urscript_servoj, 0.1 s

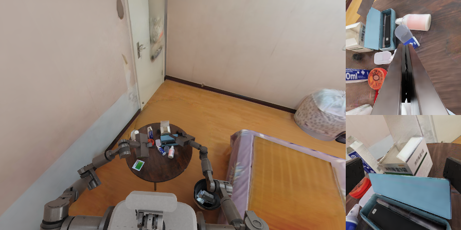R joints 149 -94 -79 -14 75 48 -74, 794 -61 663, 60 76 -24, 62 -64 -45, 91. L joints -131 -80 147 -107 -31 77 17, 590 92 747, 41 -52 -75, -91 -18 -37, 0. Camera -114 -56 1858, 69 1 -72, 5 -100 3
servoj([2.5926, -1.6407, -1.3776, -0.2427, 1.3117, 0.8397, -1.2874]) # right
rq_move(9) # right
servoj([-2.2793, -1.3892, 2.5619, -1.8751, -0.5485, 1.3432, 0.2978]) # left
rq_move(255) # left

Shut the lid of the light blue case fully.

servoj([2.5877, -1.6380, -1.3873, -0.2644, 1.2969, 0.8523, -1.2596]) # right
rq_move(6) # right
